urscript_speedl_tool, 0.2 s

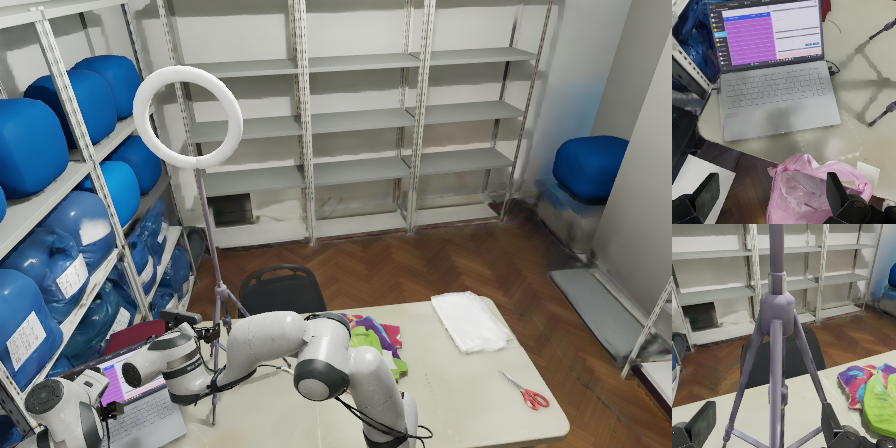R -436 982 991, 23 38 89, 97 2 -26, 89. L -647 1016 665, -19 89 42, 92 1 40, 89. Camera 1411, -1 52 85, 100 2 0

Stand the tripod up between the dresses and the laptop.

speedl(in_tool([-0.001, 0.001, -0.001, 0.00, 0.00, 0.00]), a=5) # right
rq_move(0) # right
speedl(in_tool([0.000, 0.000, 0.000, 0.00, 0.00, 0.00]), a=5) # left
rq_move(0) # left
